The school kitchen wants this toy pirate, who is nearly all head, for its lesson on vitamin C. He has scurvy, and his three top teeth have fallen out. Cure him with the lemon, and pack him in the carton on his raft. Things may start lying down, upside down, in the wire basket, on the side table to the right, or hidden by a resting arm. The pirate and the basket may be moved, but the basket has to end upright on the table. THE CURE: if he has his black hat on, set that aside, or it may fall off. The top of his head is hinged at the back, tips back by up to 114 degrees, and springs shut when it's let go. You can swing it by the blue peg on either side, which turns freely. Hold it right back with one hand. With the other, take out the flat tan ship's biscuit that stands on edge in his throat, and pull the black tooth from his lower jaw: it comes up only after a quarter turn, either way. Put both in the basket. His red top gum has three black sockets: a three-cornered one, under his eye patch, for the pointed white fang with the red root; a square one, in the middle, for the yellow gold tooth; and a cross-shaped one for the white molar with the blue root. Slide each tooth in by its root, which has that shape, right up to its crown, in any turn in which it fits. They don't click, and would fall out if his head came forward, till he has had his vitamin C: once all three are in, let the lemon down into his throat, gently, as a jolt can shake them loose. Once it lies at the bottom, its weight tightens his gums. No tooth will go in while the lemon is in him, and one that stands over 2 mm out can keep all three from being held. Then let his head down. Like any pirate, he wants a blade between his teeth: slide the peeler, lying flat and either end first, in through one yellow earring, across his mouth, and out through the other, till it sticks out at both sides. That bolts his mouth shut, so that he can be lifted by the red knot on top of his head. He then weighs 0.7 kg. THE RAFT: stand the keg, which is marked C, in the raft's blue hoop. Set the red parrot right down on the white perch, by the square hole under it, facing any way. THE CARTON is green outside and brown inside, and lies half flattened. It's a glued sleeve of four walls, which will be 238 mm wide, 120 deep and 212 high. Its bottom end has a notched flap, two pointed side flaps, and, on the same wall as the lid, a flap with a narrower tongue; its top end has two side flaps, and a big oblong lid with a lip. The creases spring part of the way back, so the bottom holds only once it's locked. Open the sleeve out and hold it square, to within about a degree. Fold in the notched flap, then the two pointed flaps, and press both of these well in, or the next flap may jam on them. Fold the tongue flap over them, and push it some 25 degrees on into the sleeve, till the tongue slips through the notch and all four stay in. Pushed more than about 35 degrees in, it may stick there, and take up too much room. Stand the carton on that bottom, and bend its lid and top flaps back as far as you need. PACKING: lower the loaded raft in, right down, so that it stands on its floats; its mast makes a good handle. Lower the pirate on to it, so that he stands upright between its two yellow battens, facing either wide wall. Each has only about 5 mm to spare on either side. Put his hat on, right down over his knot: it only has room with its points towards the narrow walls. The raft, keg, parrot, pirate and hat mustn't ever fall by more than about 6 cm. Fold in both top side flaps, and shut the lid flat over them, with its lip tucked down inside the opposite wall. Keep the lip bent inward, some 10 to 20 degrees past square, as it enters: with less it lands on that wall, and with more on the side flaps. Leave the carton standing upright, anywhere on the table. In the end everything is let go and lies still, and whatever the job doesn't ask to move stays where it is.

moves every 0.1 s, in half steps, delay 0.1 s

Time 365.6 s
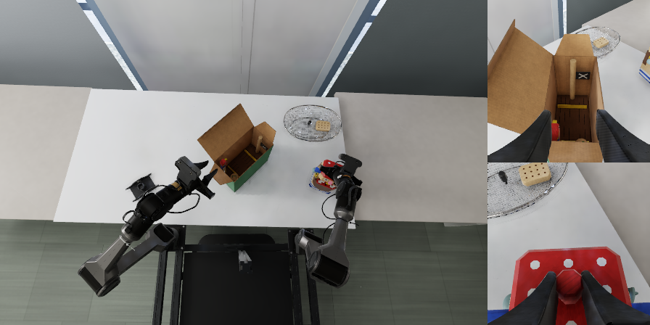C571 R603721325524576560593501463020 L476683311560547565573501432038

R424362531522464489490
R409362531522458491490
R399364526525456493490
R394366523525454495490
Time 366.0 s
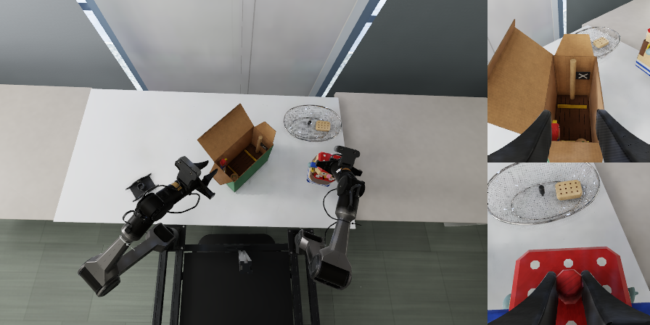C571 R588704330510574567599500486020 L476683311560547565573501432038

R392370515527454494490
R388370508528452496490
R385374501528450496490
R384378495527450498490
